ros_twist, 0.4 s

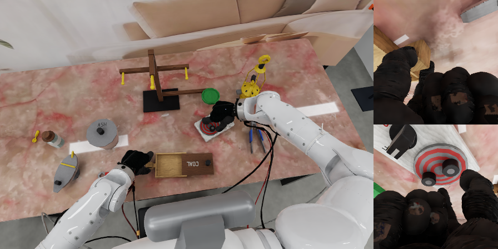R 426 -197 72, -36 36 -86, -75 -66 4, 33, tips 8 -123 200, 6 -170 199, 8 -122 130, 21 -121 123, 31 -118 111. L 319 89 25, -14 -49 -86, 99 -4 -14, 21, tips -4 125 187, -7 163 190, -1 122 125, 9 123 120, 18 125 100. Camera 78 -32 914, 40 -7 -91, -17 -99 0

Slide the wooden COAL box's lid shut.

right_twist: {linear: {x: -0.002, y: -0.001, z: 0.022}, angular: {x: -0.01, y: 0.00, z: 0.00}}
right_gripper: {position: 0.035}
right_thumb: {thumb_x: 0.000, thumb_y: 0.000, thumb_z: 0.000}
right_index: {index_x: 0.000, index_y: 0.000, index_z: 0.000}
right_middle: {middle_x: 0.000, middle_y: 0.000, middle_z: 0.000}
right_ring: {ring_x: 0.000, ring_y: 0.000, ring_z: 0.000}
right_little: {little_x: 0.000, little_y: 0.000, little_z: 0.000}
left_twist: {linear: {x: 0.000, y: 0.000, z: 0.000}, angular: {x: 0.00, y: 0.00, z: 0.00}}
left_gripper: {position: 0.000}
left_thumb: {thumb_x: 0.000, thumb_y: 0.000, thumb_z: 0.000}
left_index: {index_x: 0.000, index_y: 0.000, index_z: 0.000}
left_middle: {middle_x: 0.000, middle_y: 0.000, middle_z: 0.000}
left_ring: {ring_x: 0.000, ring_y: 0.000, ring_z: 0.000}
left_little: {little_x: 0.000, little_y: 0.000, little_z: 0.000}
